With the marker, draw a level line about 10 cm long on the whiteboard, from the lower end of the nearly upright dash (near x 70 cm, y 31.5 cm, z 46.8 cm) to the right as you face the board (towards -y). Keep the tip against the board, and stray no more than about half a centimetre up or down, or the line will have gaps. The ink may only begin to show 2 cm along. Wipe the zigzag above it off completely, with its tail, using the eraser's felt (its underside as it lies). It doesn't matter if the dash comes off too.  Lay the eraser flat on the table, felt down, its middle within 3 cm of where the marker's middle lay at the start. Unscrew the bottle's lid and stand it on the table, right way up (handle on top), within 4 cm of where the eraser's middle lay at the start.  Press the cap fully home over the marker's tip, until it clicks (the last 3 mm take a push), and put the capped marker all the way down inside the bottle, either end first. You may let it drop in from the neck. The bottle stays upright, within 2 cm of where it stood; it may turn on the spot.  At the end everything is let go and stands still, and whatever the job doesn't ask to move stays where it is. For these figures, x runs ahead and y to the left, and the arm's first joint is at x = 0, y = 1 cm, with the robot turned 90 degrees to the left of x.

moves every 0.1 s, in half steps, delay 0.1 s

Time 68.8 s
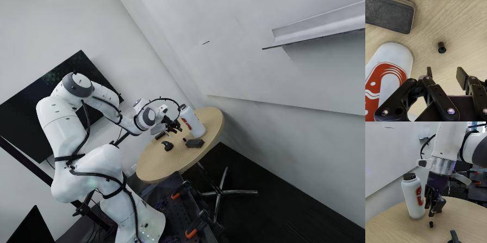C520 R415614526517594530411502545045e377479427

R491504507502506502500
R493506505
R493506505
R495506503
R497506504
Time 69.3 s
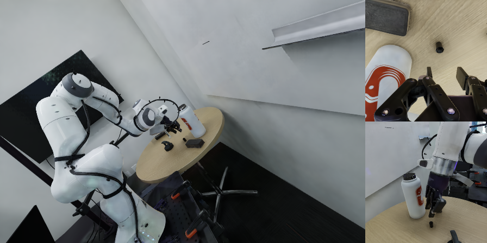C520 R414614527517594531413500549045e377479427

R502504502
R504502503
R503500505
R501498504
R499498504
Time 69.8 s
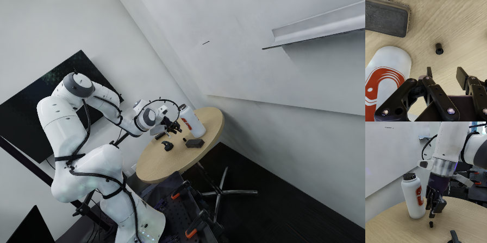C520 R414615526517594531413500549045e378480427

R499500504
hold
hold
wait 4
R502532498
R502564498
